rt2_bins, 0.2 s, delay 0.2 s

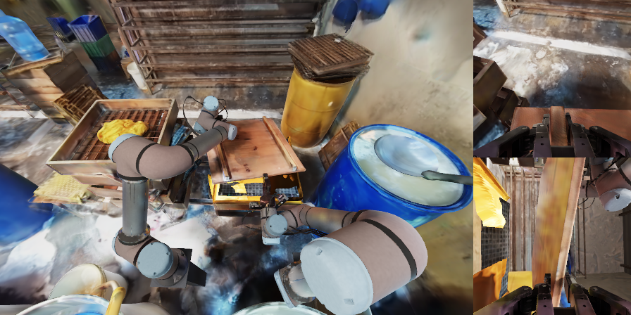R 401 -118 923, 99 3 12, -12 -1 99, 22. L 814 210 936, 51 15 -85, 26 -97 -2, 24. Camera -109 -3 1724, 62 4 -78, 4 -100 -2

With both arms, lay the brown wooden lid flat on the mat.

0 127 127 122 128 128 126 255 130 123 122 129 130 125 255
